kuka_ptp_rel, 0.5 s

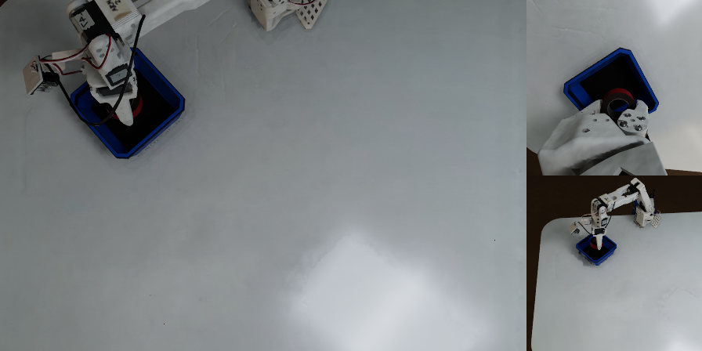R joints 60 21 -22 88 70, 128 -209 71, 3 -8 -100, 99 12 2, 43. Camera 350 -40 688, -18 -1 -98, 7 100 -3

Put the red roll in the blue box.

PTP_REL {A1 0.23, A2 0.66, A3 -1.01, A4 0.40, A5 0.26}
GRIP(0.0)
